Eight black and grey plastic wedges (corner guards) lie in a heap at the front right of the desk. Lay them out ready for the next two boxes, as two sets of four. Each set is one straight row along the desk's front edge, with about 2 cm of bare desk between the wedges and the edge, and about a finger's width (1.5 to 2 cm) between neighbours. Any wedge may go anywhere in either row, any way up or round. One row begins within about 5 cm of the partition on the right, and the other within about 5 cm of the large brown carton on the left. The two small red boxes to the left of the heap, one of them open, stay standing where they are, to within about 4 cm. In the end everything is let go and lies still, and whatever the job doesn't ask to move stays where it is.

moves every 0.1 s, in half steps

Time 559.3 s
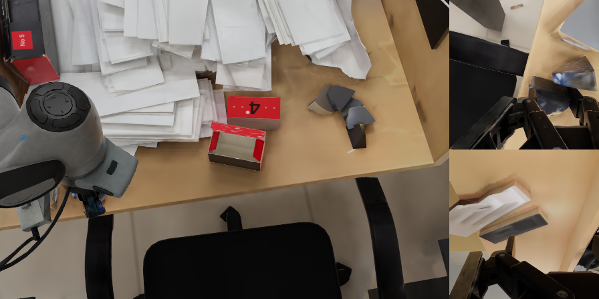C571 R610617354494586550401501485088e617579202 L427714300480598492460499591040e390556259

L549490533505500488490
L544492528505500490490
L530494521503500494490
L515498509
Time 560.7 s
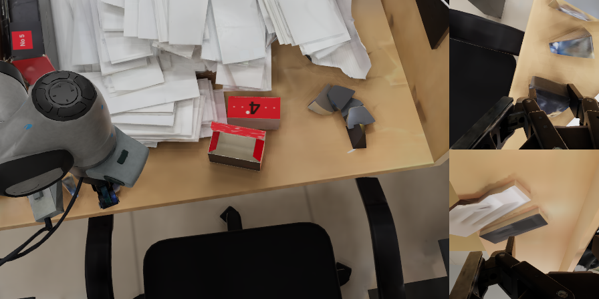C571 R610617354494586550401501485088e617579202 L434713304485599494460500591040e388557263

L494498501
L494498501
L494498501
L496500502
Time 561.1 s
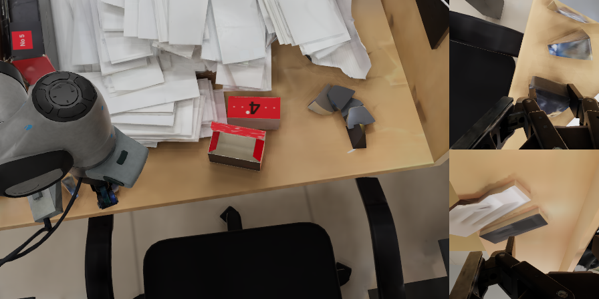C571 R610617354494586550401501485088e617579202 L433713304484599494460499592040e388556262

hold
hold
hold
hold
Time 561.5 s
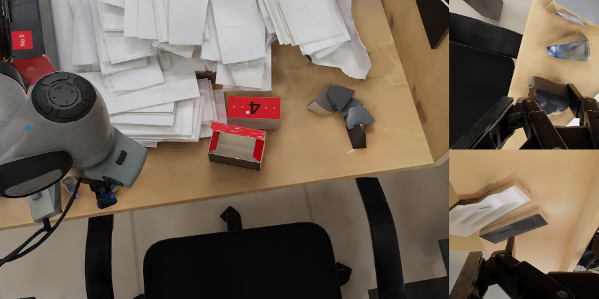C571 R610617354494586550401501485088e617579202 L432713304484599494460499592040e389556262

L502500500500500498514
L502500500500500498512
L502500500500500498512
L502500500500500498507
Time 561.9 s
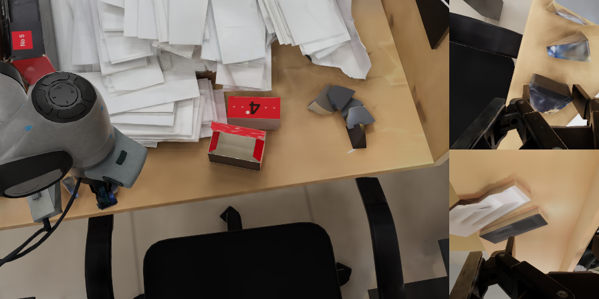C571 R610617354494586550401501485088e617579202 L432713304484599494460499592052e389556262

hold
hold
hold
hold
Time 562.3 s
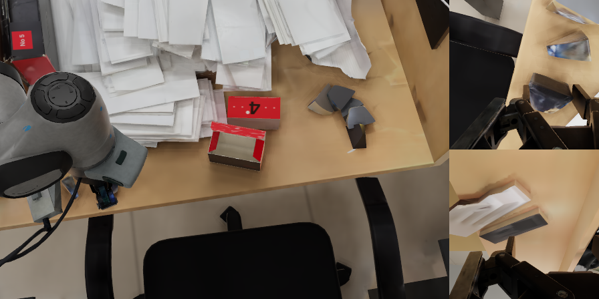C571 R610617354494586550401501485088e617579202 L433713304485599495459499591052e389556262

hold
hold
hold
hold
